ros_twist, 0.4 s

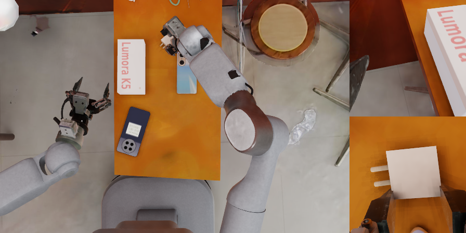R 677 -84 17, 25 23 -94, 68 -73 0, 40. L 522 171 137, 85 -19 -49, -22 -98 0, 88. Camera 338 -90 1254, 6 0 -100, -1 -100 0

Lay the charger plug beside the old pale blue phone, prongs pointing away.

right_twist: {linear: {x: -0.015, y: -0.008, z: 0.095}, angular: {x: -0.12, y: -0.09, z: 0.42}}
right_gripper: {position: 0.000}
left_twist: {linear: {x: 0.000, y: 0.000, z: 0.000}, angular: {x: 0.00, y: 0.00, z: 0.00}}
left_gripper: {position: 0.088}
